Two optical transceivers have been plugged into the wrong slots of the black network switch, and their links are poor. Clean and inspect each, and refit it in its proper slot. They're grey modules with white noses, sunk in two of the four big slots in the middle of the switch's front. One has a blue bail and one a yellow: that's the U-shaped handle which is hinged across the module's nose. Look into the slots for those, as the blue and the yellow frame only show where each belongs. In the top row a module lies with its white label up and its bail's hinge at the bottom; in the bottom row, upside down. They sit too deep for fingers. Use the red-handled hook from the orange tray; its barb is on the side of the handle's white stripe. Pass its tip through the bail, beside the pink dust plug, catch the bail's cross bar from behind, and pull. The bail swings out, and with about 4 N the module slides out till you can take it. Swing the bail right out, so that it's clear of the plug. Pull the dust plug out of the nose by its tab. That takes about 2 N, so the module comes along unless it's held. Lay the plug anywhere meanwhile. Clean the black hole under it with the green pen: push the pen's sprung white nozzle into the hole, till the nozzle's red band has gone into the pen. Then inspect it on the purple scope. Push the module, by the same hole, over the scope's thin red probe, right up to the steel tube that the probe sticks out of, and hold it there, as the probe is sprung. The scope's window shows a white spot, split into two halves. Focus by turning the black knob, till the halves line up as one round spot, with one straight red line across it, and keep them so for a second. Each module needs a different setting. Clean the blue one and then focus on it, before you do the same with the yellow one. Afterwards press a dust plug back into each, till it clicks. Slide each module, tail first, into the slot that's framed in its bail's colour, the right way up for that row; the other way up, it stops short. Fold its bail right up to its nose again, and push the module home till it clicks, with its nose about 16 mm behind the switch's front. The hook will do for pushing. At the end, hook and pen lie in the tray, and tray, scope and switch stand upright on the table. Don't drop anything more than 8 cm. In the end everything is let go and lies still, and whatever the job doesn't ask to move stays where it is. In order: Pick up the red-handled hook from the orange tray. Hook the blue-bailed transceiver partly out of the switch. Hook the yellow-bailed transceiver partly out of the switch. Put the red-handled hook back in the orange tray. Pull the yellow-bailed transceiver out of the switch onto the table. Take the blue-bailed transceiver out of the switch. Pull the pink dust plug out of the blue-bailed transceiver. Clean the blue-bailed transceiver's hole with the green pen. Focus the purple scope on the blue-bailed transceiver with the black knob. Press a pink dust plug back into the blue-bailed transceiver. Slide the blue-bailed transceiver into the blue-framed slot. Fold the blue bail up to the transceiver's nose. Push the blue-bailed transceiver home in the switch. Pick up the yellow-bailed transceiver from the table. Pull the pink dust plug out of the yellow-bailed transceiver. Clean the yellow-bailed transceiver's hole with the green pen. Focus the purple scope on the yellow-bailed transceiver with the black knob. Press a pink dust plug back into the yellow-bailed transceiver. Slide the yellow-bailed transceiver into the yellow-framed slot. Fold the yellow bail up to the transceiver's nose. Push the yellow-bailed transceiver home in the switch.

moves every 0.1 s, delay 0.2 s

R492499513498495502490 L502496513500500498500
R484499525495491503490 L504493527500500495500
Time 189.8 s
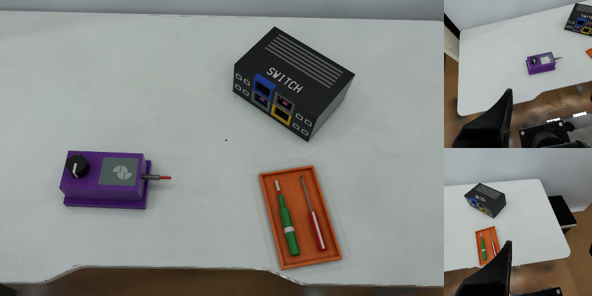C561 R581589275508563577599503487100 L432586271508570571598509481100

R484498526496491503495 L505492528501500495500
R480499530496490504486 L508492533502500494500
R478501533496489504486 L510494537501500493500
R474503538495488505493 L513494543500500492500
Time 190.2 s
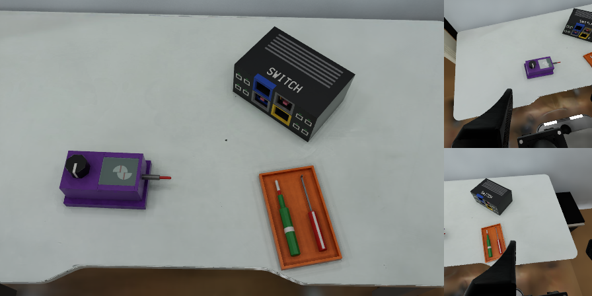C561 R577590282500568573600506494084 L433584278510569572598506481100

R480501529498491504500 L512495532501500493500
R480505528497493504486 L513498532501500493500
R478509529496493503486 L517500534501501492500
R475513534495493504493 L521501539500501491500
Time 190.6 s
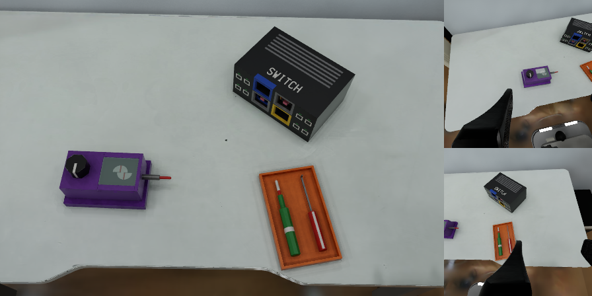C561 R569593292487574566599513506068 L437583290515569571598499481100

R482509527497495503500 L518501530500501493500
R482511526498496502487 L519503529501500493500
R478516526497495503487 L520505531501500493500
R475520529496495503493 L524507536501501492500
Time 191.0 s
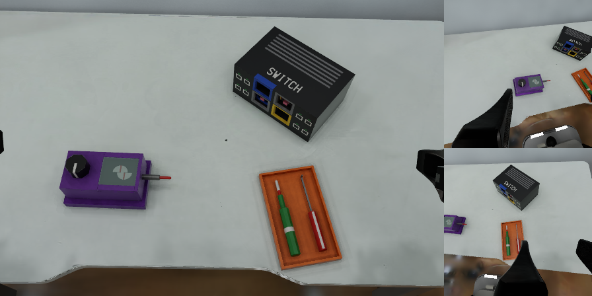C561 R564597299481577561598516510058 L442583299520568570598492480100

R481515523497496502500 L520505528501501494500
R481518521497497501487 L523508525500501493500
R480522521497497501487 L527511525500501493500
R477527523497497501494 L530514528500501492500
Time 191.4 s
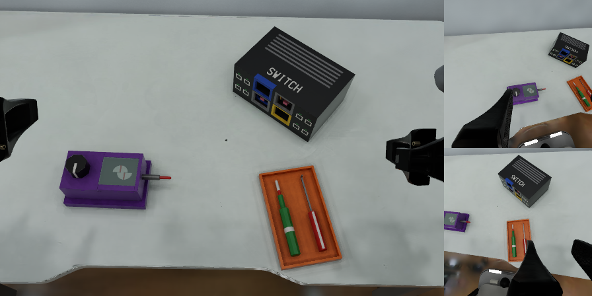C561 R557606306477582553597519513042 L449586309526567570597484480100

R482519519 L523510522500501494500
R484522517499498500495 L525512520500502494500
R484526515498498499495 L529515519499502493500
R482534515496498498500 L534518521499502491500
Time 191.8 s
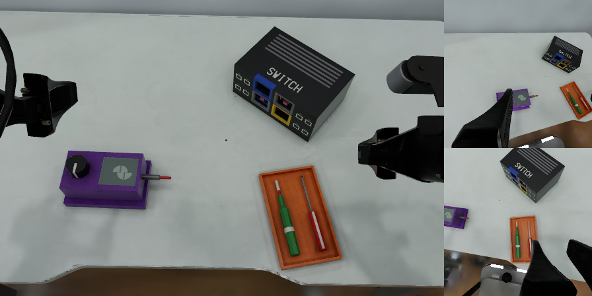C561 R552615310476585547597520513037 L455590315529567569596480479100

R486525513 L527513516500501493500
R487526511499499498500 L527515514500502493500
R488530510499499497500 L530517512499502492500
R487537509498498496500 L535522513499503492500
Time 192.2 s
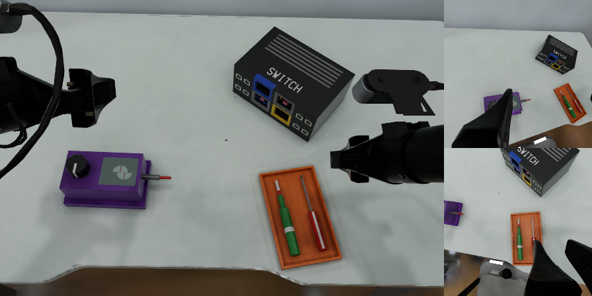C561 R548626312477588541597519513035 L463596320534566566594473478100

R490527508499499497500 L528518509499502493500
R492528506500499496500 L528519507499501493500
R494532503500499495500 L530521505498502492500
R494539502499498493500 L533526504497502492500
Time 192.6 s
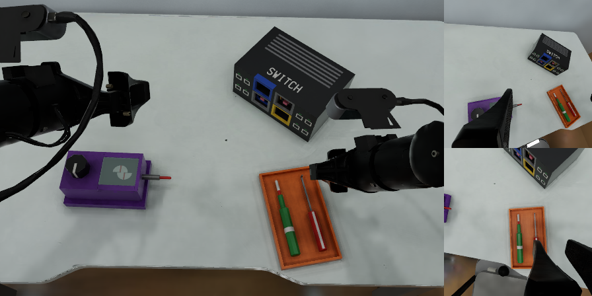C561 R546637312481591537598515514035 L472603324540565564591467476100

R496529502499499495500 L526520502498501493500
R498529500500499494500 L524517500499502494500
R499529500501498494500 L521515499499502495500
R500531499501498494500 L520515498499502495500
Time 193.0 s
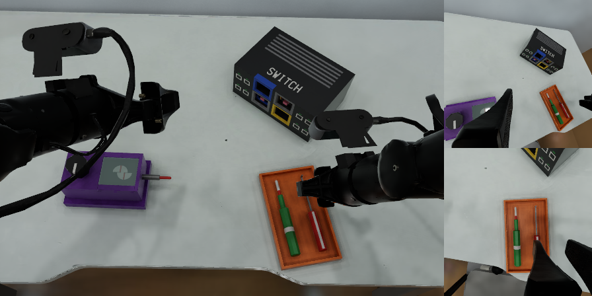C561 R545650310488594533599507514035 L481611325546564562589460476100

R501527499501498495500 L517514498499501495500
R499518501501498496500 L513510498499501496500
R498514502501498498500 L509505498
R497512504 L506502498
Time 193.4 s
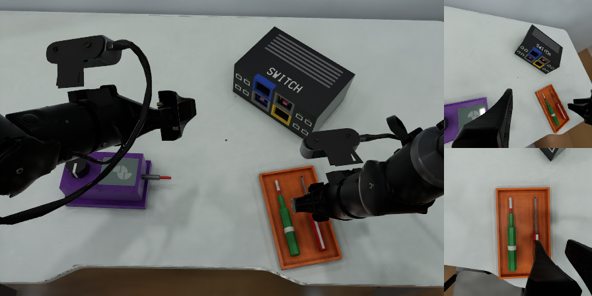C561 R546658308494595531599501516035 L485615325548563561587456476100

R497512504 L505501498
R496510504 L505501498
R496509505 L505501498
R496508505 L505501498
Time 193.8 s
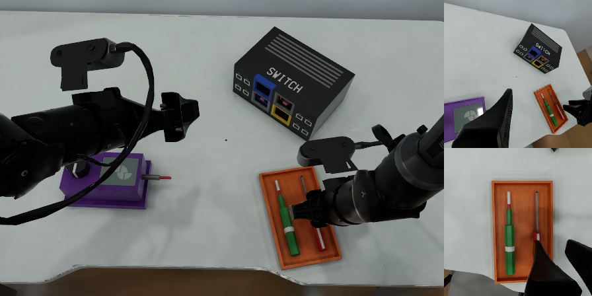C561 R547662308495595531599500516035 L485615325549563560587456476100

R496509505 L504501498
R496508504 L504501498
R496505504 L503501499
R496502504 L503501499
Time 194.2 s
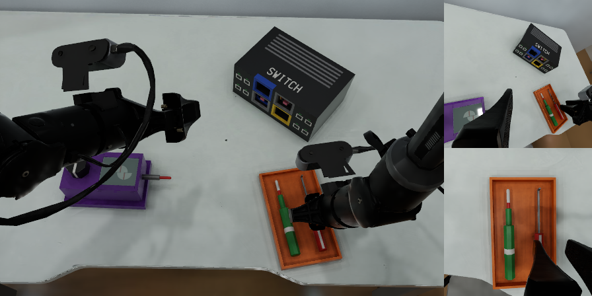C561 R547665308495595531599500516035 L485615325549563560586456476100

R496500505 L503501499
R496500504 L503501499
R496500504 L503501498
R496499504 L503501499
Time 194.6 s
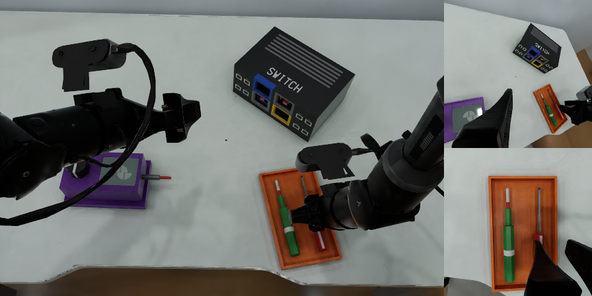C561 R547666308495595531599500516035 L486615324549563560586456476100

R496500504 L502500499
R496500504 L502500499
R496499504 L502500499
R496500504 L502500499
R497500504 L502500499
R497500504 L502500499
R497500504 L502500499
R497500504 L502500499
R497500504
R497500504
R497499503
R498499502
hold
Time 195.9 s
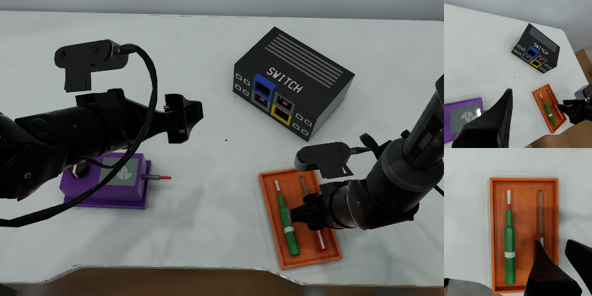C561 R546666309494595532599501517035 L486615324550563560586455475100

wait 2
R497507501
R496513501
R496515500
R498514500500499499495
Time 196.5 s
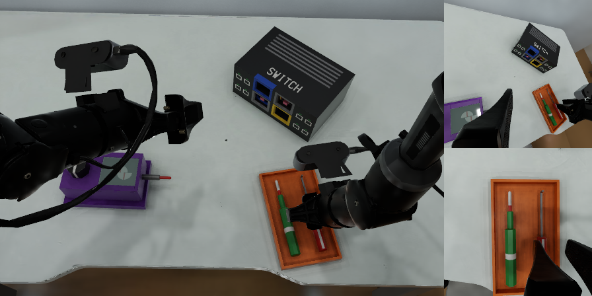C561 R546667309494595532599500517035 L486615324550563560586455475100

R498512500500500499495
R499510501
R499507501
R500507500
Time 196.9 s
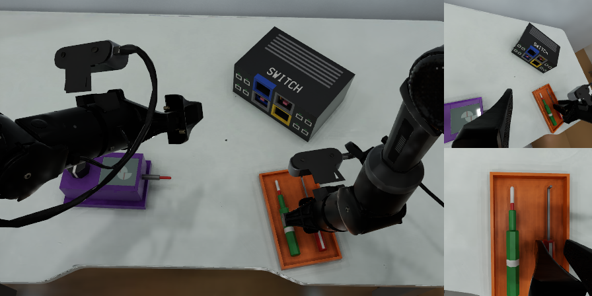C561 R545672309495595532598500518031 L486615324550563560586455475100

R500508500
R500509500
R500506500
R500503500
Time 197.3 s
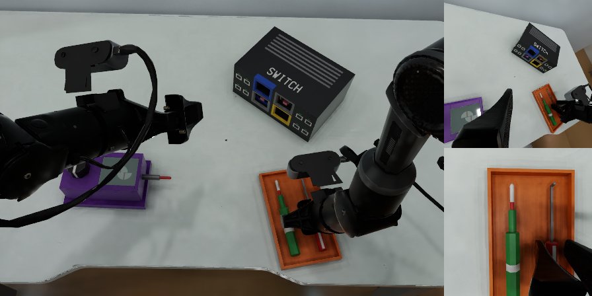C561 R545674309495595532599499517030 L486615324550563560586455475100

hold
hold
hold
hold
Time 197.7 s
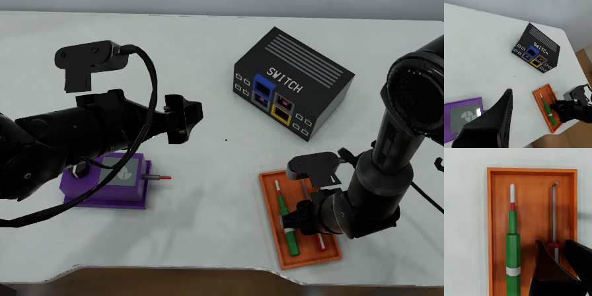C561 R545674310495594533599500517030 L486615324550563560586455475100

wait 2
R500501499500500500470
R501501499500500500470
R502501498499500500484
R502501497499500499487
R502501497499500499487
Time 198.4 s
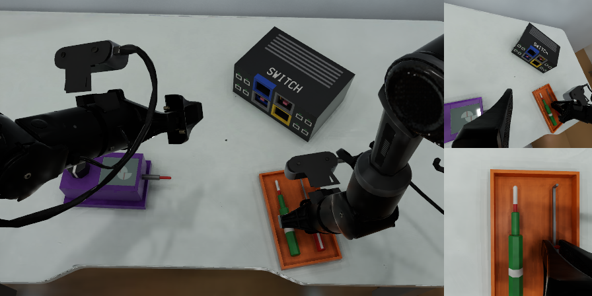C561 R544674310494594533598500518013 L486615324550563560586455475100

R502501497499500499487
R503488498
R503474498499501500490
R495466505502505505490
R487463512506509511490
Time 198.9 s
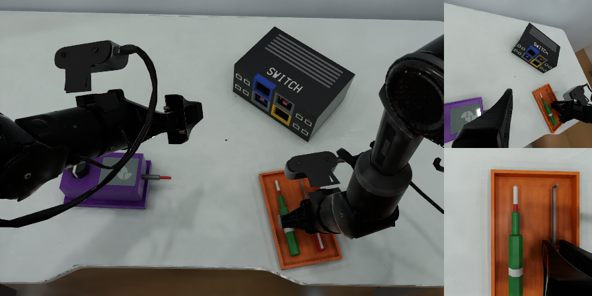C561 R544672311494594534598500518013 L486615324550563560586455475100

R481468517507513515490
R478471519507514518490
R474471520508514520490
R472470519508513522490
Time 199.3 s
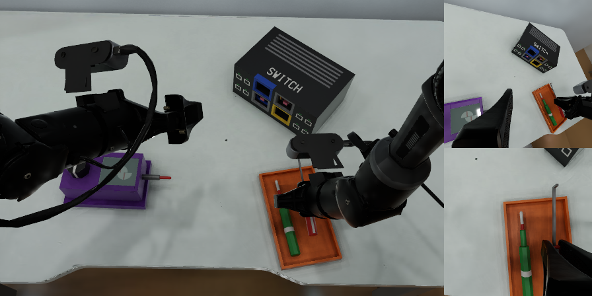C561 R538663316485590542599514504013 L486615324550563560586455475100

R470468519507512523490
R469466518506511524490
R468464518505510525490
R467463519504509526490
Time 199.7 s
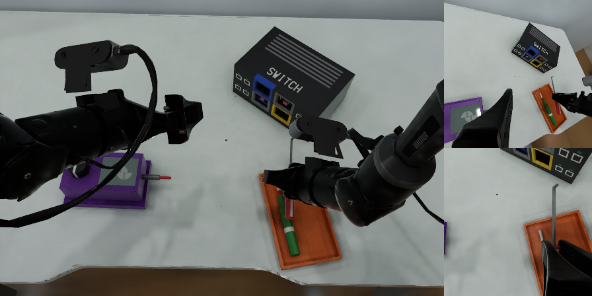C561 R531657321474583549594534493013 L486615324550563560586455475100

R467461522503508526490
R467460524503508526490
R469460528502507525490 L508508501500502498460
R473460531502506524490 L517516502499504495460
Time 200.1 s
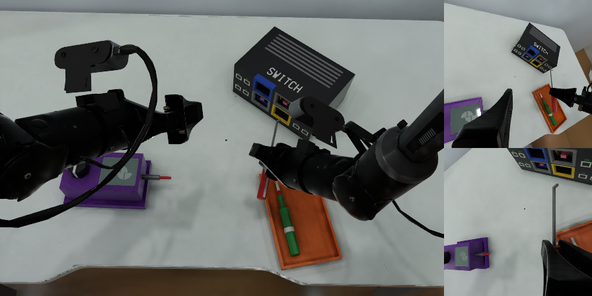C561 R521648326459573554581557485013 L486615324550563560586455475100

R480467527502505519490 L518516502499504494465
R484469523502503516490 L521515500499505492465
R487472521501503513490 L521512500499505491475
R489474519501502512490 L521512499499504491489
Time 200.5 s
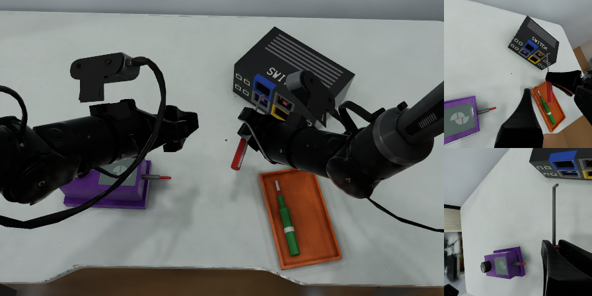C561 R513640335447562557564574479013 L491622323556562556582450473039

R491476517501502510490 L519509500499504492500
R494481513502502507490 L514504502500502495500
R497485509502501505490 L512502505500502496500
R499487506503501503490 L510501506
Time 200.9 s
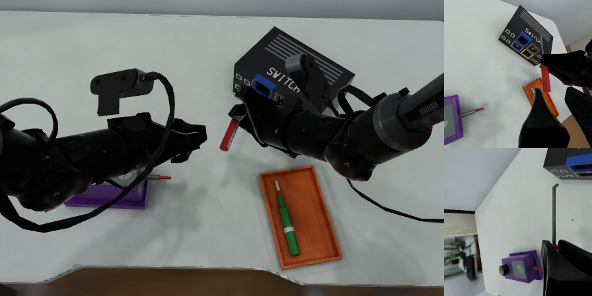C561 R510636339443558558557579477014 L496627322561559552578444472033

R500489505503500502490 L510501507
R500490505503500501490 L509501508
R500490504 L509501508
R501490504 L509501507
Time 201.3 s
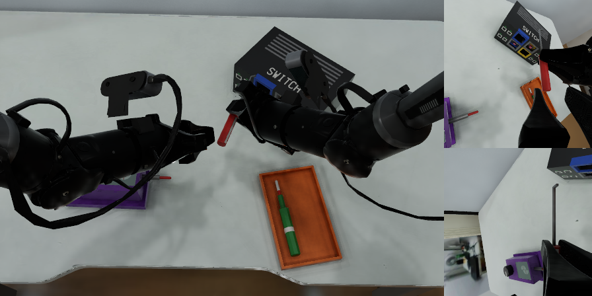C561 R510636339442557558556580477014 L498628323563559551577443472033

R501491504 L508501507
R501491504 L505499506
R501490504 L503497506
R501490504 L502496505
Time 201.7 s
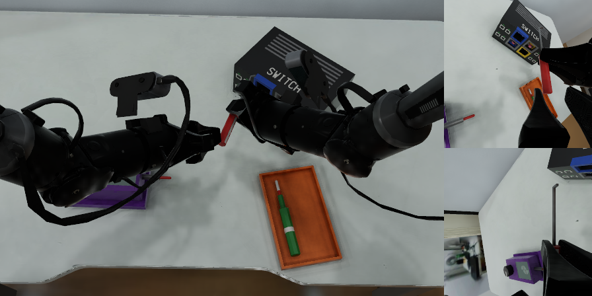C561 R510636339442557558556580478014 L500630324563559550577443471033

R501490504 L502496505
R501490504 L502496505
R501490504 L502496505
R500491504 L502496505
R500493503 L502496505
R500496502 L502496505
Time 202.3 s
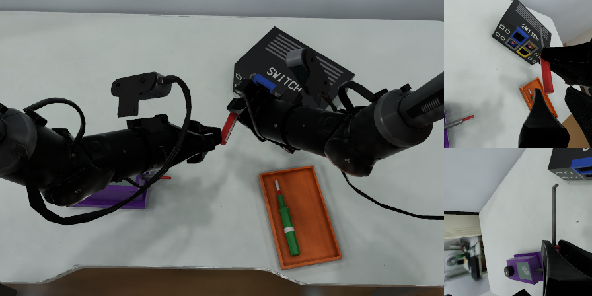C561 R510634340442556559556580478014 L500630324563559550577442471033

R500497501 L502496504
R500497501 L501498502
R499497501
R500497501
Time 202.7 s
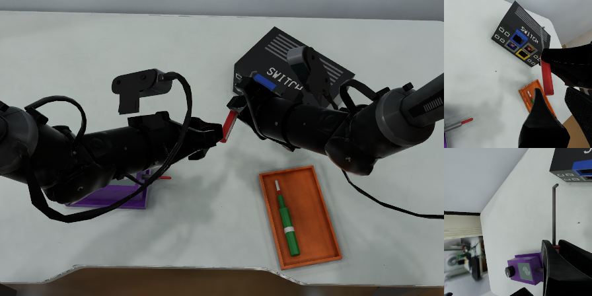C561 R510634340442556559556580478014 L501629325563558551576442472033

R499498501
R500498501
R500498501
R500498501
R499498501
R499498500
R499498500
R499498500
R499498500 L505504503500500498500
R499498500 L510507505
L512509506
L510508505499500498500
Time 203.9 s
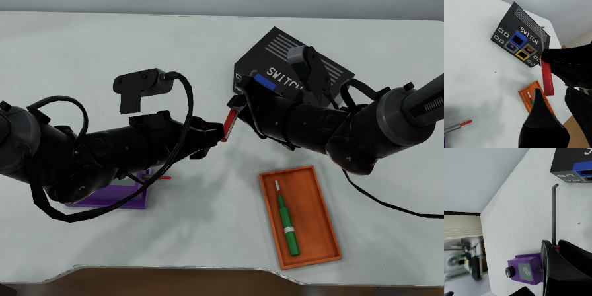C561 R510634340442556559556580479014 L502630326564557552576442471033

L508507504499500499494
L506506504499500499494
L506506504
L506506504
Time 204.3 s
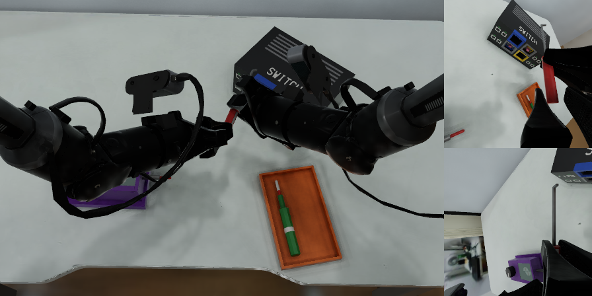C561 R510633340442556559556580479014 L505633328565556551575441470028

L507505504
L505504503
L502503502
L500503500
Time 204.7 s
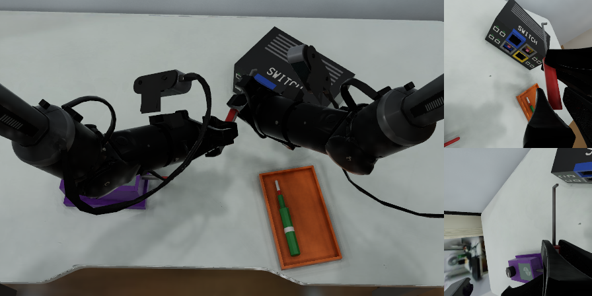C561 R510633341442556559556580479014 L507634329565556551575441470028

L499502500
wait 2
L490494493499499500505
L481487487499499499505
L477479499499494500500
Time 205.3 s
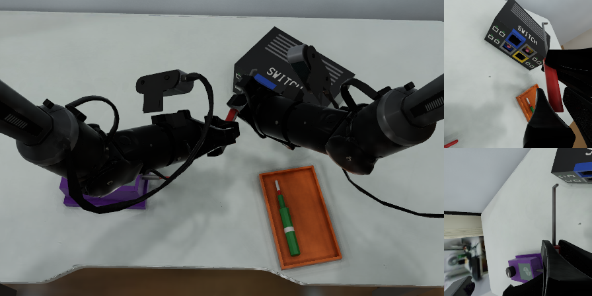C561 R510633341442556559556580479014 L507634329565556551575441470029

L477473516500488501500
L482478520500489502500
R507499508499504498490 L484478524497486501500
R515498516499508497490 L486475528496485501500
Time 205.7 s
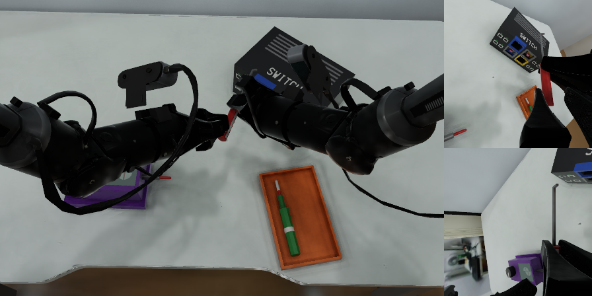C561 R510633341442556559556580479014 L502627330561556556577440476032

R518498519498510496490 L487474529495485500500
R527498524496514494490 L489470526493485498500
R532498526494517493490 L490466522491485496500
R530499523494516493490 L492469517491488496500
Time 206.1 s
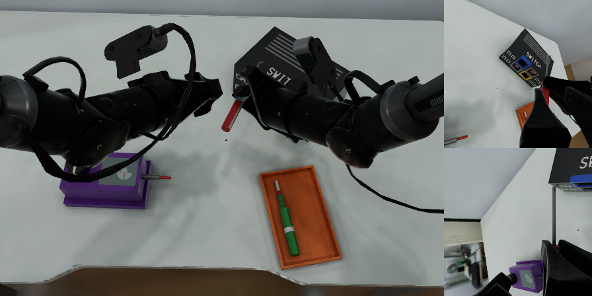C561 R514632345448557564556579474014 L499619339552558563579439491032

R531499520492516495490 L496466511490490493500
R532498518490516496490 L499463506489491491500
R530498515490515497490 L501464503489492491500
R528496511489514498490 L503462499489494490500
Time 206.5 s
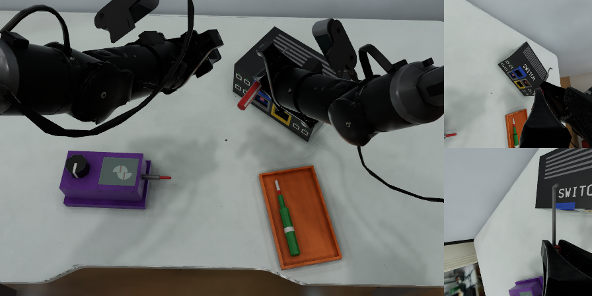C561 R523630353463564568554574460014 L500608344549560563575434505032

R526496508488514499490 L506461495488496489500
R524496506487513500490 L507463493488497488500
R522492502485513503490 L506468491486498487500
R521489499482514506490 L503474490484498487500
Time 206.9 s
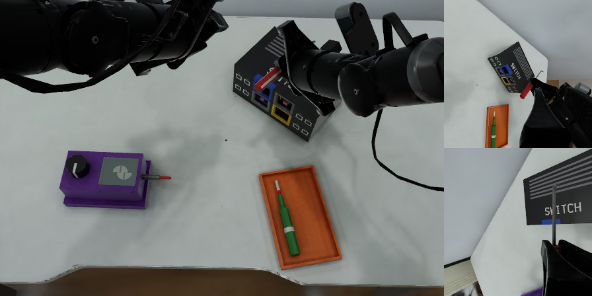C561 R531627356474571566547569445014 L503596344552561559565426518032

R514483494480512509490 L500485490481497487500
R508480490478511512490 L497493491480497488500
R497475486479506516490 L495501492479496488500
R490471483480503518490 L494505493479496488500
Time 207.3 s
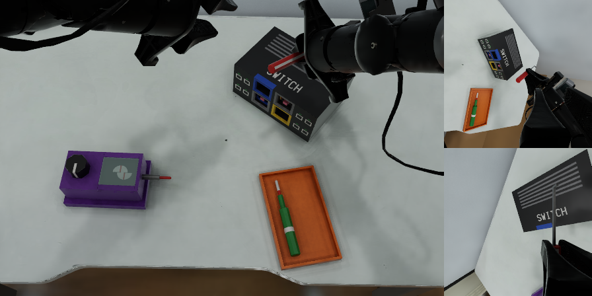C561 R536621357476579556532561428014 L504590342559563550553423535032

R485467482483499519490 L495508495480496489500
R482464482485497520490 L495510495481496489500
R484471484489496516490 L496509496485498492500
R482470485490494516490 L497507497486498491500
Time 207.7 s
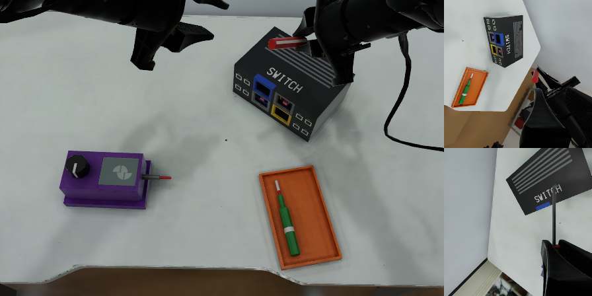C561 R532610353461581543518553417014 L502591341564565541540426554032

R480468484491493516490 L497505497485498490500
R482472486493493514490 L498503497487498491500
R478481488493492517490 L498501498486497489500
R473490491492490519490 L498499498485497486500
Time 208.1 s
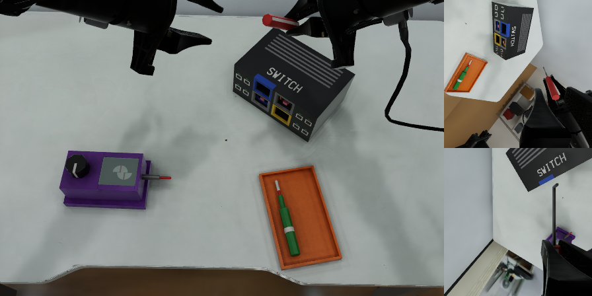C561 R526600350446576536514550414014 L501593342568564535530431566032

R469502499493490523490 L498496500483496483500
R468513503493491523490 L498494502484496483500
R476514503494493518490 L499494501489498487500
R482513507497496516490 L499492501491499488500
